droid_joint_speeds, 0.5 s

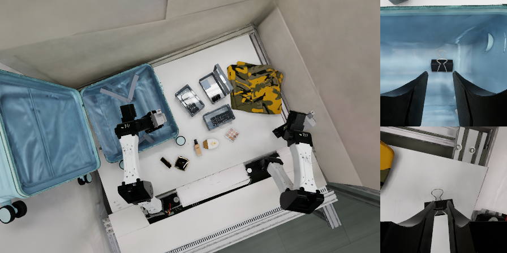R joints -31 63 41 -50 25 42, 146 -454 87, 3 -51 -86, -98 -20 8, 20. L joints -9 123 108 -63 41 79, 435 155 111, 4 -67 -74, -100 0 -6, 39. Camera 278 28 1061, 7 -3 -100, -36 -93 0

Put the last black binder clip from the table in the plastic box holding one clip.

[1.01, 0.81, 0.89, -0.57, 0.07, 1.00, 0.94, 0.00, 0.00, 0.00, 0.00, 0.00, 0.00, 0.58]
